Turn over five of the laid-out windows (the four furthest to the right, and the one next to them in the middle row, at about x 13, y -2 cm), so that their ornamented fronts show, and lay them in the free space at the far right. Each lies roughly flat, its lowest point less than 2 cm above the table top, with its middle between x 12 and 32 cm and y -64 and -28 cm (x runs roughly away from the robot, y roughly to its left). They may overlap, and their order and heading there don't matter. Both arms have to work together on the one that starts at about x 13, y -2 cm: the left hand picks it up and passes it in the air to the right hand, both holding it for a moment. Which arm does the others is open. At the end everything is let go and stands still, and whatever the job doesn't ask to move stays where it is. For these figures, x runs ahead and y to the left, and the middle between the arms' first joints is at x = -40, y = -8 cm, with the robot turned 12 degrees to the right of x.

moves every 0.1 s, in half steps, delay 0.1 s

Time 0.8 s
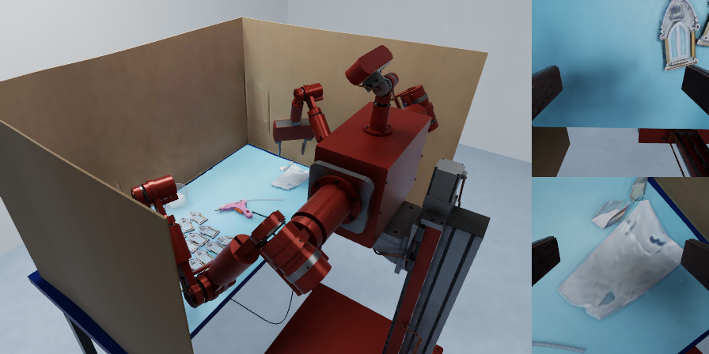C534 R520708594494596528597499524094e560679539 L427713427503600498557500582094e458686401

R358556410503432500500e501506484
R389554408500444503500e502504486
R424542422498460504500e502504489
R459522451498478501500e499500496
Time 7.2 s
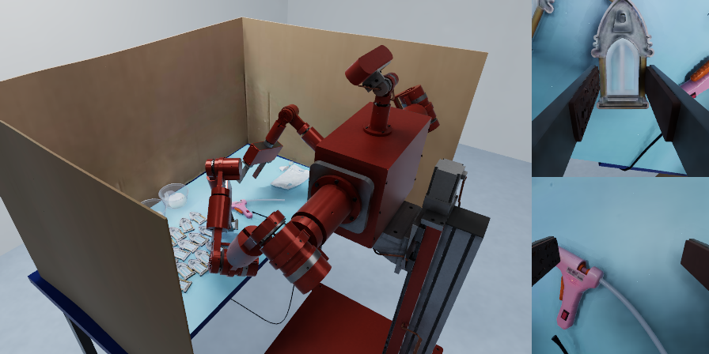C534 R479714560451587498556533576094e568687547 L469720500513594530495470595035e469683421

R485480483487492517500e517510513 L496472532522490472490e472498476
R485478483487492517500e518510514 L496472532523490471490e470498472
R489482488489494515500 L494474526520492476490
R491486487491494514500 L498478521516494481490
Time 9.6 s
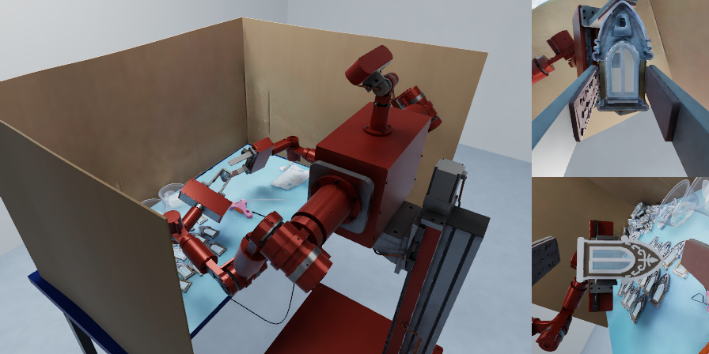C534 R463691540420507440476588542094e577693545 L463690533540490591415459532034e478692414

L500494500
L500496500
L498496501
hold
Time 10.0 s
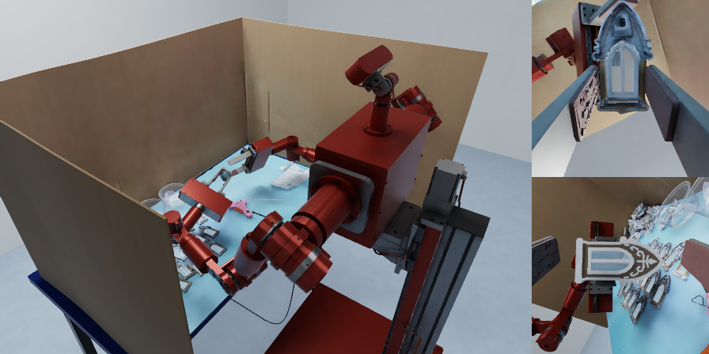C534 R463691541420507440476587542094e577693546 L463690534539489591414460532034e478692414

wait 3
R498502494
R498504487503502500500
R497506485
R497506485504500499500 Le485502486
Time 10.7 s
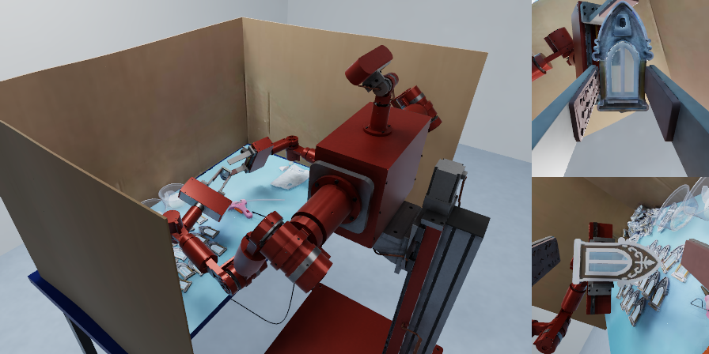C534 R462690541420507441476587543094e577693545 L463689534539488591414460532034e477692414

R497506485 Le482502481
R494506485
R493504487
R495504489
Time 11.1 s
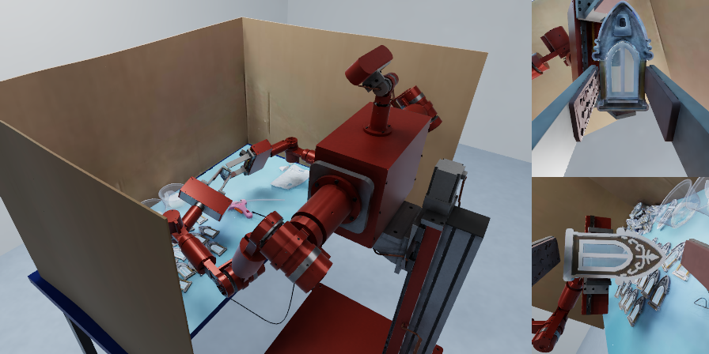C534 R462692537420508441476586545094e577693543 L463688534539488591414460532034e476692413

R497504492500500500476
R499502498500500500476e509504509 Le481500484
R500500500500500500490e508504511 Le484500485
R500500500500500500492
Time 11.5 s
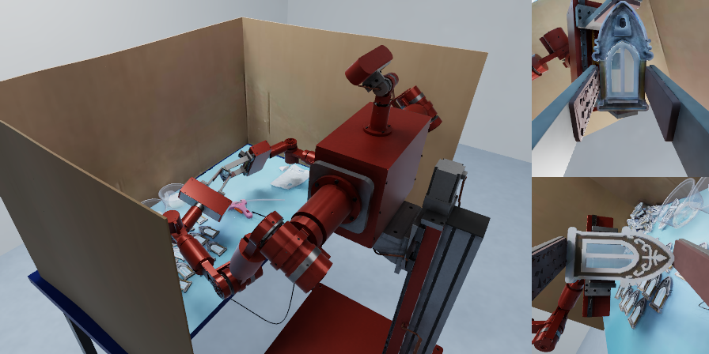C534 R461692536420508441476586545079e577694543 L462689534539488591414460532034e474692412

R500500500500500500492 L500500500500500500514
R500500500500500500492 L500500500500500500509
R502500503 L498502494
R504498509 L496504491
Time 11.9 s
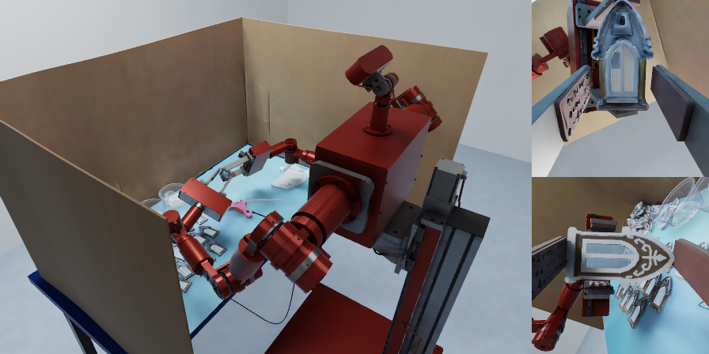C534 R461692536420508441476586545079e577694544 L463689534539488591414460532044e473692411

R498504514506502498490 L496510488496502505500
R491512519511504495490 L495516486494506512500e466490480
R490518520517504493490 L494518485491508519500e455482478
R490518520523504491490 L493518483486510522500
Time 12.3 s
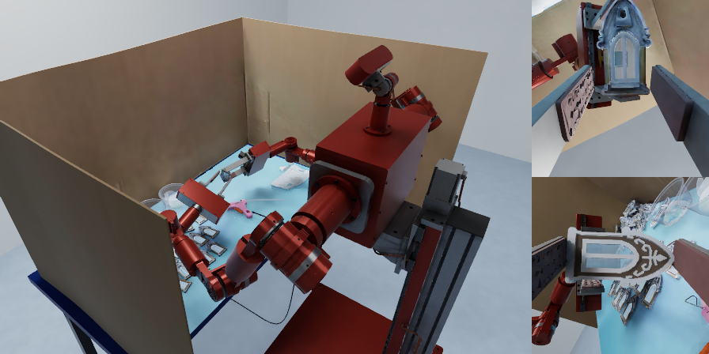C534 R460695538420514442479584550079e578694545 L462691531543493590418456536044e469690409

R490518520523504491490 L495518484486512522500
R491516521521504492490 L494516485488510524500
R491516521521506492490 L494516485488510524500
R490516520521506492490 L495518484488510524500
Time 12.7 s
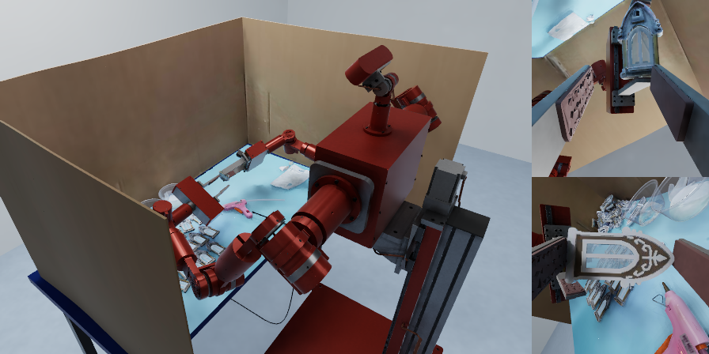C534 R458699543419529448486576564079e577692549 L461695528549510587429446546044e461686406

R490516520521504492490e496492522 L493518483488510524500
R490516520520504493490e495490521 L493518483486512522500
R489516523519504492490 L494518485486512522500
R490516520519504492490 L494516485488510524500
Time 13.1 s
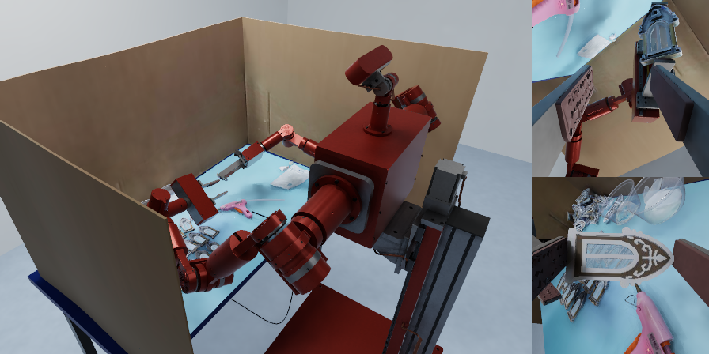C534 R456702546420540456492567574079e576691552 L460698525553525581442440556044e455681406

R490516520520504493490 L495518484488510524500
R490516520518504494490 L494518485488510524500
R490514520517504493490 L494518485486510522500
R490516520517504493490 L494518482486512522500
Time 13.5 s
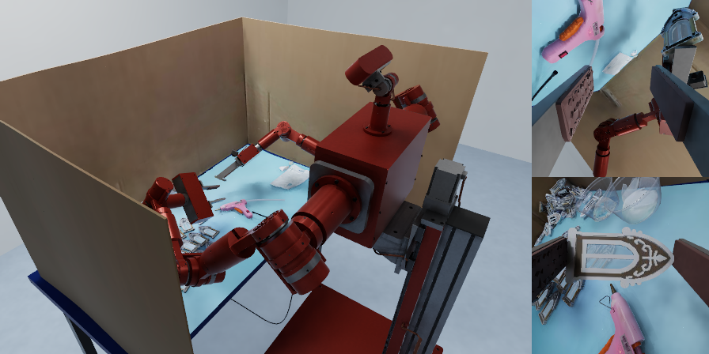C534 R454706551422552466499554584079e574689554 L459703521553544573460437567044e450675407

R490516520518504494490 L494518482488512524500
R490516520515504494490 L494518485488510524500
R490516520515502494490 L494518485486510522500
R490516520515502494490 L493518483486510522500
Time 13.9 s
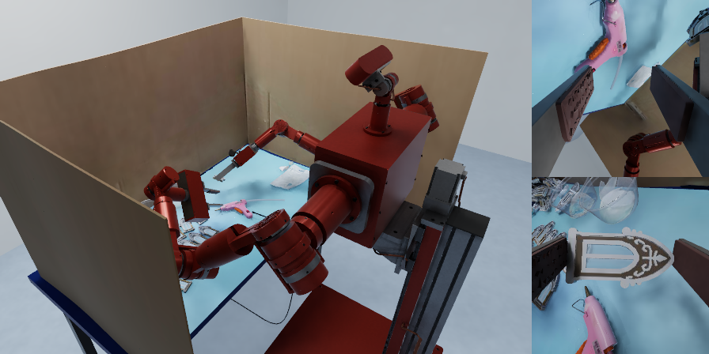C534 R452710556423559475504543590079e571686555 L458707518549560563477439576044e447670409

R490516520515504494490 L495518484488512524500e497486512
R490516520514504495490 L495518484488512524500e498486514
R490516517514502495490 L495518484488510521500
R490516517514502495490 L494520485486510522500
